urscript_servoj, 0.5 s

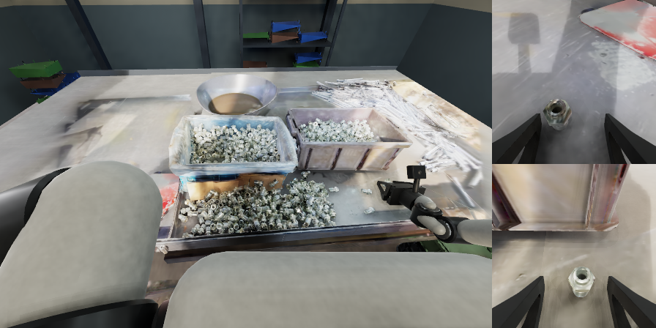R joints -29 69 -72 -73 81 -35 -5, 491 -462 20, 91 1 -41, 1 -100 -1, 54. L joints -7 74 -43 -51 78 -41 -60, 392 541 12, 76 -45 -46, -50 -86 2, 55. Torso joints 705. Base. Camera 62 58 565, 70 0 -72, 0 -100 0
servoj([-0.5143, 1.2034, -1.2545, -1.2678, 1.4223, -0.6195, -0.0950]) # right
rq_move(101) # right
servoj([-0.1241, 1.2888, -0.7544, -0.8822, 1.3553, -0.7194, -1.0533]) # left
rq_move(99) # left
set_torso([0.705])
set_base([0.000, 0.000, 0.0000])

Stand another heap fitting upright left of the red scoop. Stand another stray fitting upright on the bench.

servoj([-0.5474, 1.2722, -1.2971, -1.3564, 1.4223, -0.6195, -0.0875]) # right
rq_move(97) # right
servoj([-0.1509, 1.4355, -0.8344, -1.0026, 1.3964, -0.7216, -1.0633]) # left
rq_move(96) # left
set_base([0.000, 0.000, 0.0002])
